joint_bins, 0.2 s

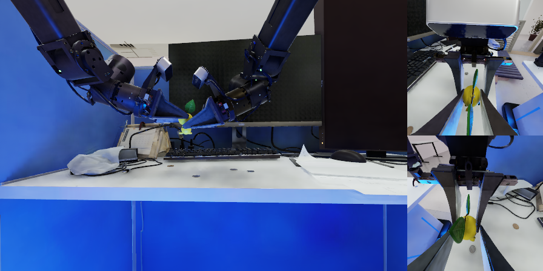R joints 20 122 87 -28 -63 -61, 383 0 114, -12 90 -43, 99 13 -1, 39. L joints -20 110 63 13 58 29, 383 12 135, 12 -94 -31, -99 -14 3, 25. Camera -30 -33 94, 100 0 0, 0 -100 -1

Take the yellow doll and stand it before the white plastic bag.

124 127 130 118 126 121 117 128 128 128 129 128 127 0
